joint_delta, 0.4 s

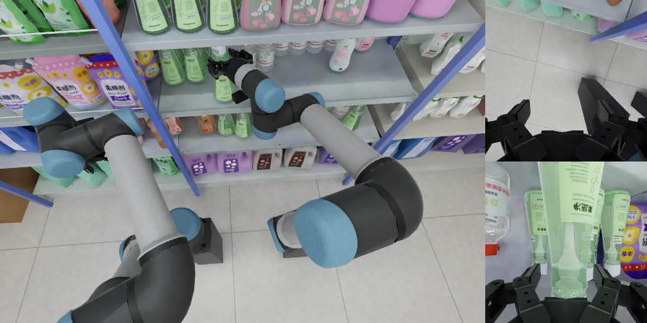R joints -164 -101 122 -188 -78 178, 472 75 479, 86 46 -23, -47 88 1, 67. L joints -155 -120 117 -86 -89 11, 189 490 301, -2 0 -100, 25 -97 -1, 85. Camera -199 38 1029, 45 -1 -89, -7 -100 -2

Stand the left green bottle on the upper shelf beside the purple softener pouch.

R563438581489374531501
